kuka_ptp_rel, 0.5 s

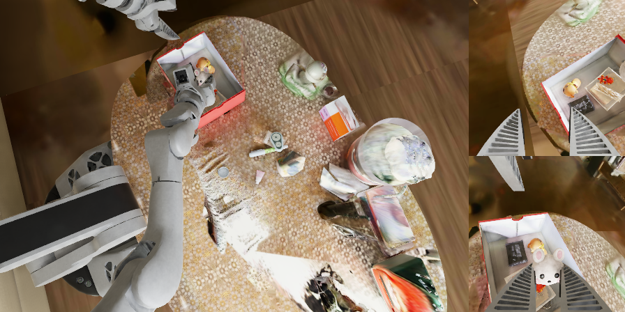R joints -6 -9 -76 -78 24 -43 8, 532 232 176, 38 55 -74, 92 -29 25, 40. L joints -50 79 129 -111 -90 42 25, 518 411 242, 42 11 -90, -34 -90 -26, 75. Camera 432 -170 1118, 8 14 -99, 90 -44 1

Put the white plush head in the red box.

R: PTP_REL {A1 0.12, A2 9.39, A3 -2.58, A4 22.67, A5 -1.81, A6 10.03, A7 4.65}
R: GRIP(28.8)
L: GRIP(76.3)
